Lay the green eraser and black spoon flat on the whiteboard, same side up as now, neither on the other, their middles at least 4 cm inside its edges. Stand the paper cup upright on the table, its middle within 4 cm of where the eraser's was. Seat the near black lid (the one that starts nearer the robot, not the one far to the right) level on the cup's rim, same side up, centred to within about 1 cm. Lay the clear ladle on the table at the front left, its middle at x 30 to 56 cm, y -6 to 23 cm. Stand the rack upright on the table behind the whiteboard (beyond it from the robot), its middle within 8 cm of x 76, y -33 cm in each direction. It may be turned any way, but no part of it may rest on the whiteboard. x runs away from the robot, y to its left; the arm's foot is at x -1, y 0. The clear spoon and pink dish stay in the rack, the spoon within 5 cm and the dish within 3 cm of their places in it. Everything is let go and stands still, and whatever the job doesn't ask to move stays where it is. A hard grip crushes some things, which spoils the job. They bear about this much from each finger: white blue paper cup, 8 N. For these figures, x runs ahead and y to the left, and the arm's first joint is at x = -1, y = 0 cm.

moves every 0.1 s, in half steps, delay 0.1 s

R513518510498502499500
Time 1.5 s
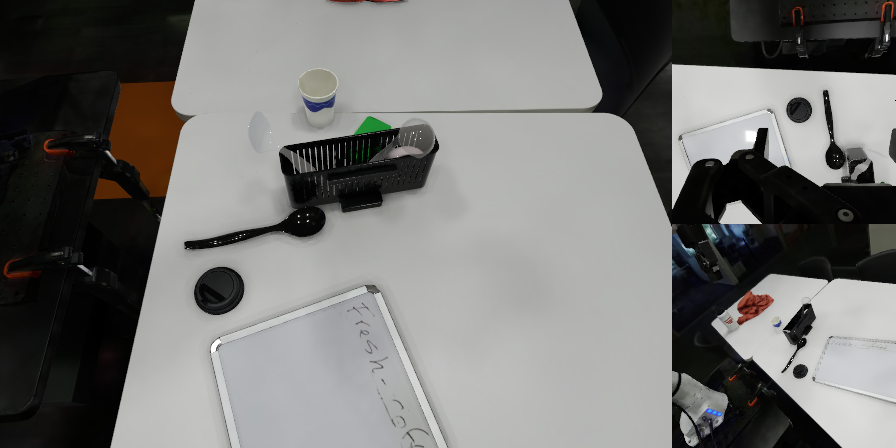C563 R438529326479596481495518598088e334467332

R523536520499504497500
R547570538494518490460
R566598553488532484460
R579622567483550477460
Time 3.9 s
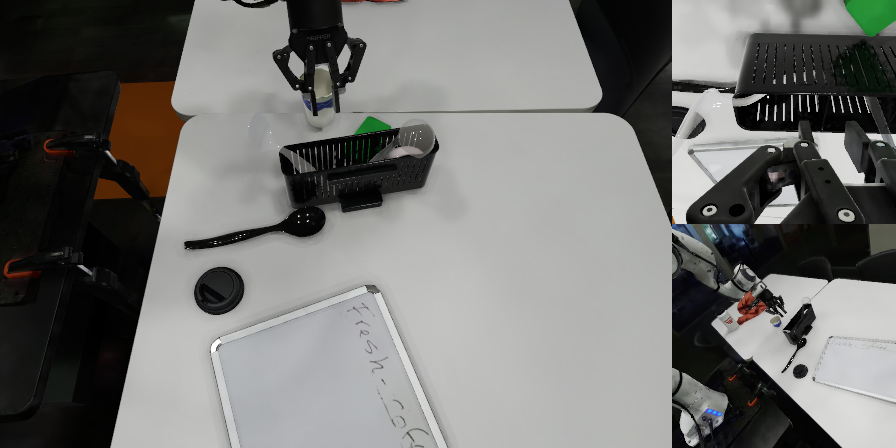C563 R495625365508587452598502520030e409493348

R519514495
R517508498
R517506498
R516504500
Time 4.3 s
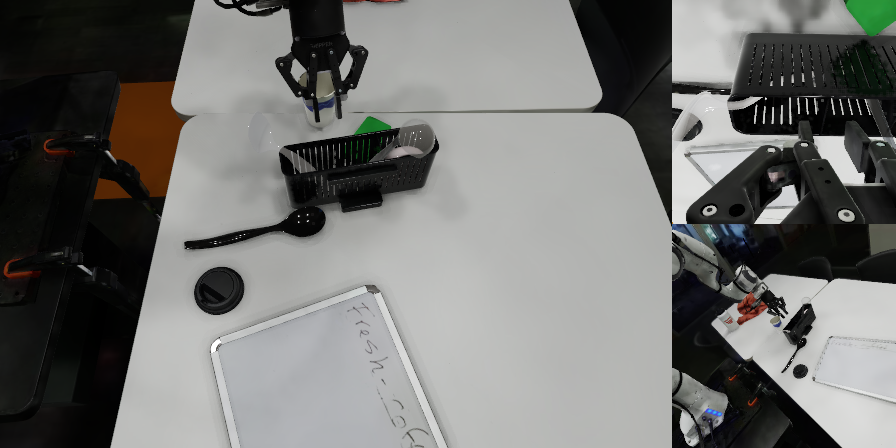C563 R495627364509587452598501520030e410494348

R516504500
R512504500
R509502500
R504502500
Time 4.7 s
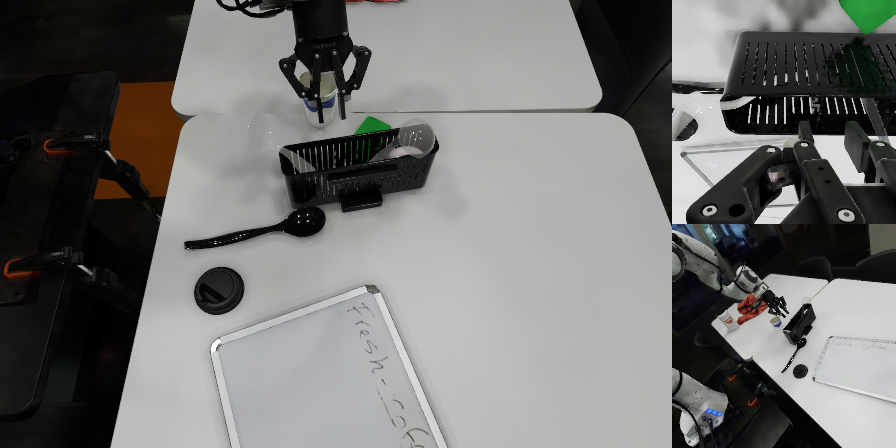C563 R497627364510587451598500520030e410495348

hold
hold
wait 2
R503518486
R507538472
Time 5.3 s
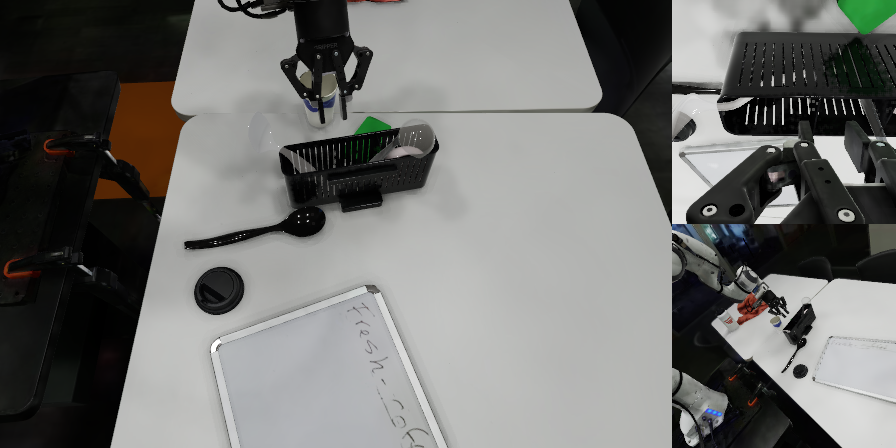C563 R498628364510586451598500520030e411496348

R510562458
R511578451
R510574458
R510562466
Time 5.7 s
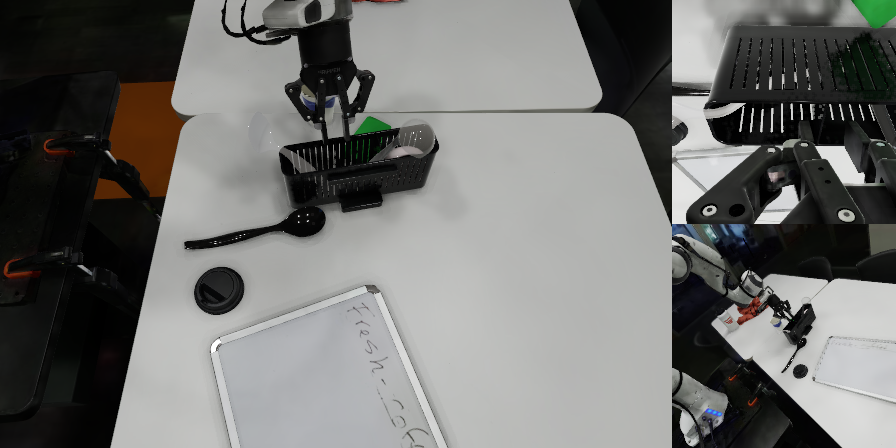C563 R499636358510586450598500520030e414499348

R510544478
R508530486
R508518491
R505514491
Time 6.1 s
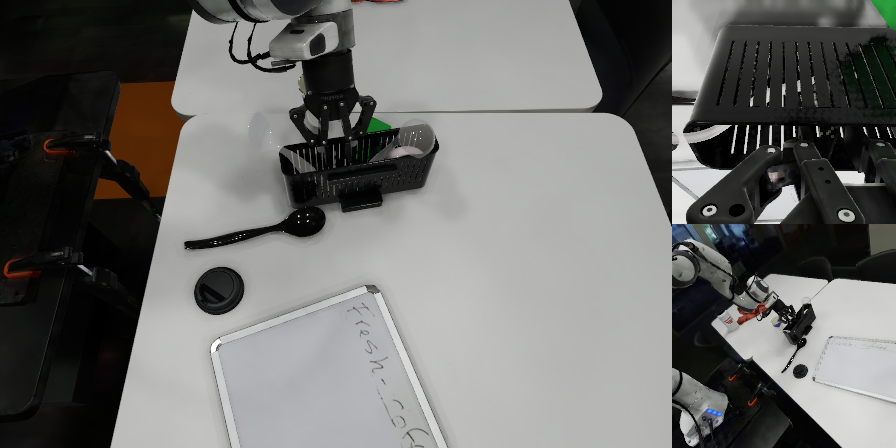C563 R500643354510586450598500520030e417504348

R503508495
R502506497
R501502498
hold
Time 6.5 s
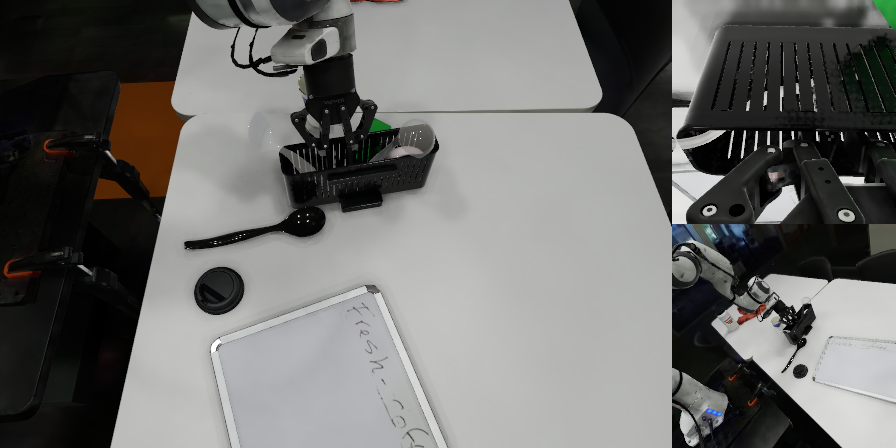C563 R500644353510586450598500520030e417504348

hold
hold
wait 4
R496502503
R496502503
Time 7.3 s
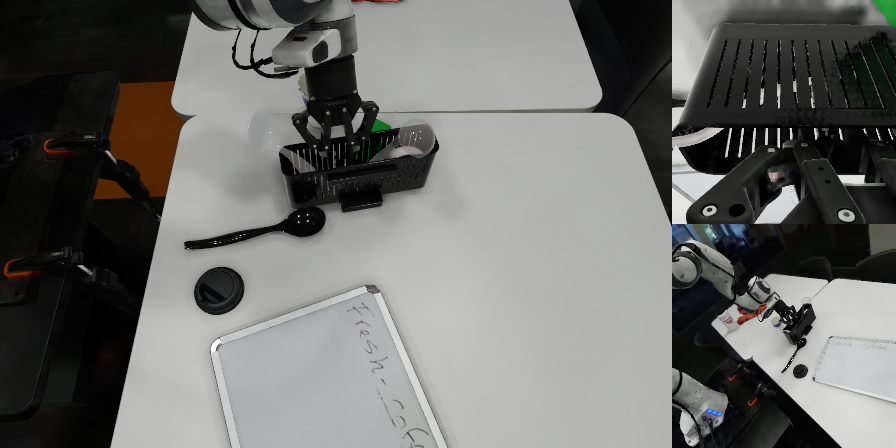C563 R501644353510586451598500520030e417504347

hold
hold
hold
R498500499500502500470
R498500499500502500470
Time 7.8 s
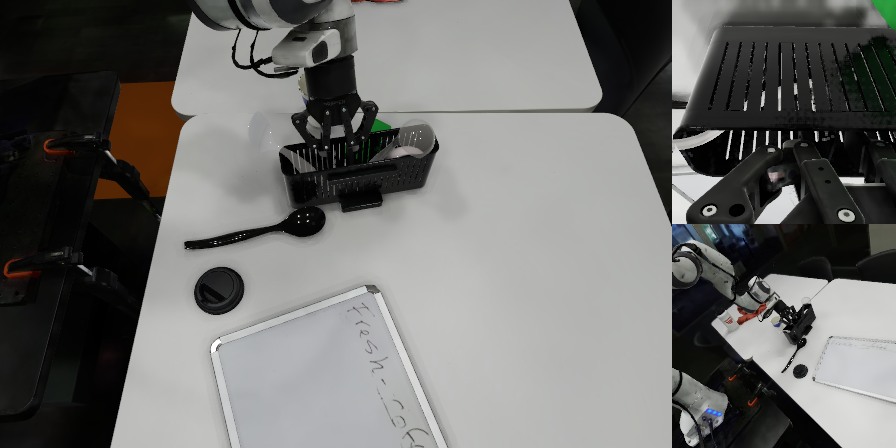C563 R500644353510586451598500520028e418505347

R498500499500502500473
R498500499500502500482
R499500502500502500491
hold
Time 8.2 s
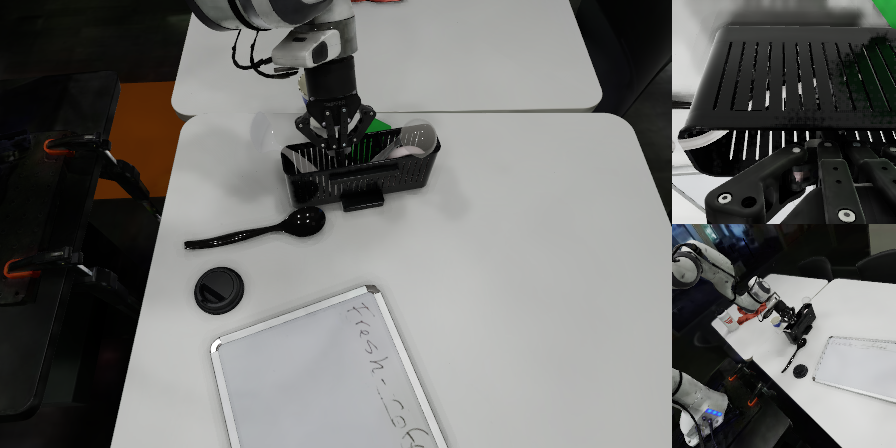C563 R500644353510586451598500520003e418505347

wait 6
R497478498
R496458495
R497438489501498503497
R496416482
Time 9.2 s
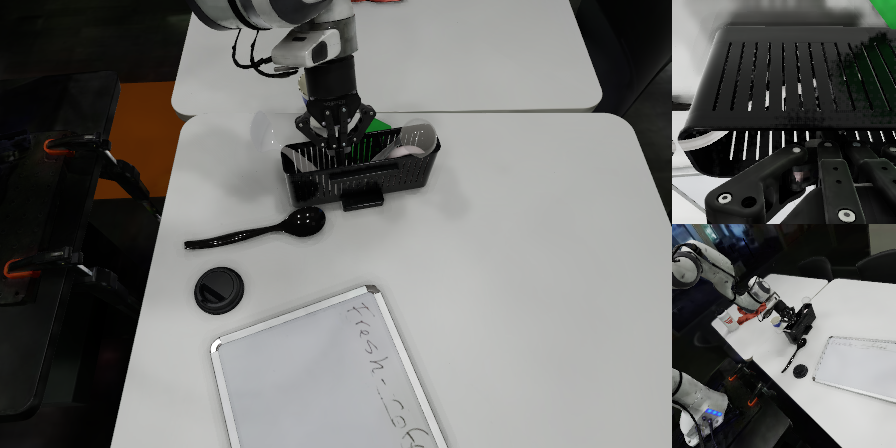C563 R500644353510587451598499519003e417504346

R505406459501484503497
R509406439502474505497
R523422410505456507497
R537438390509442508497
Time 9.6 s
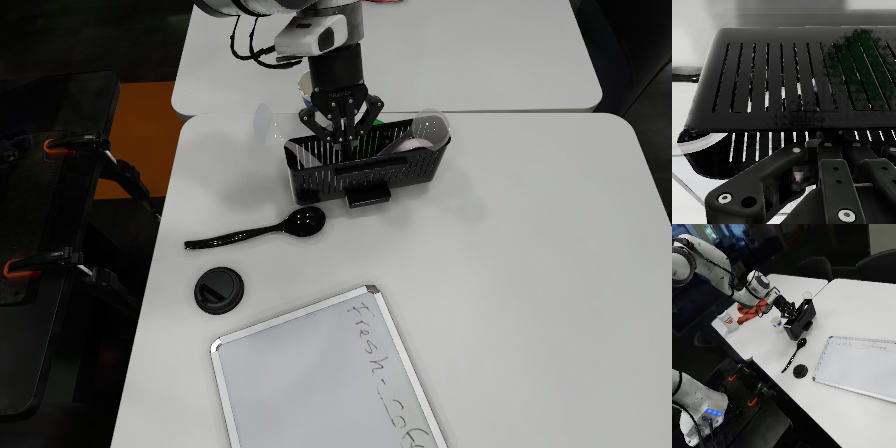C563 R504636349512587453597500524003e415500343

R549456376509432508497
R554466367508428507497
R558472372505428503497
R561474379503428502497
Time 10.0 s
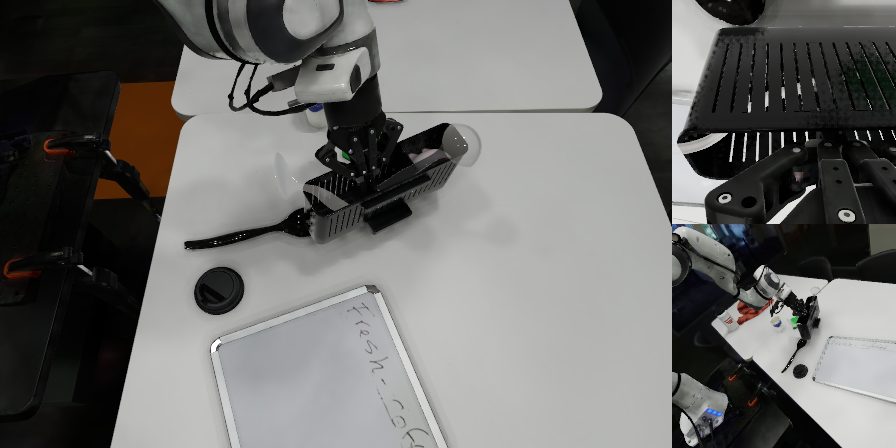C563 R512632331521591464586501552003e413496331

R565478385500430500497
R572482389499432497497
R581486389498434495497
R589488391498436495497
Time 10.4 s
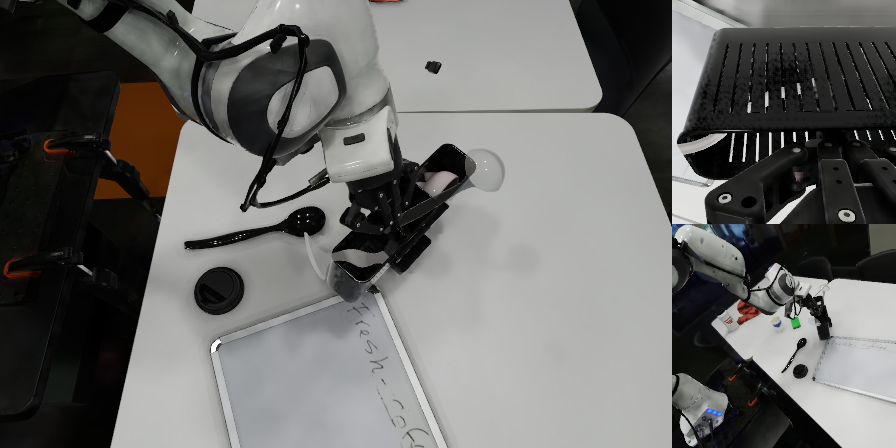C563 R520630312530592474565500576003e413498318

R593490392498438492497
R597490392499438490497
R599490393500440488497
R602492392498440487497
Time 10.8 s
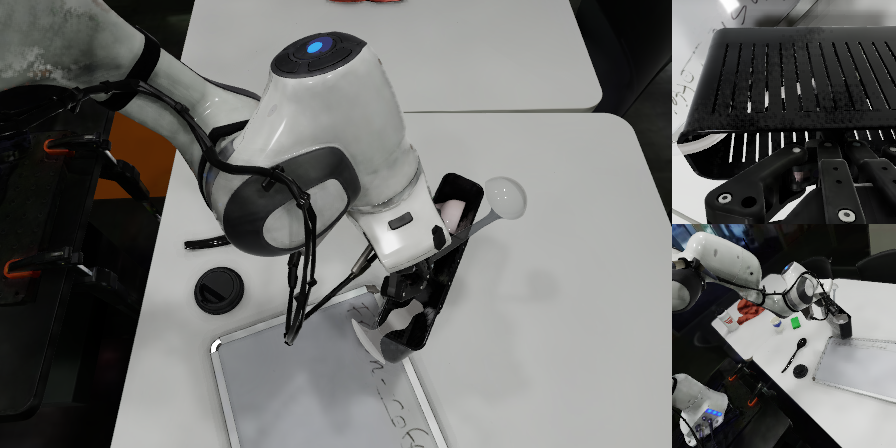C563 R530630294538591483541500591003e414506303

R605498391499442486497
R605502391499442486497
R599516397498446487497
R595524404497450489497
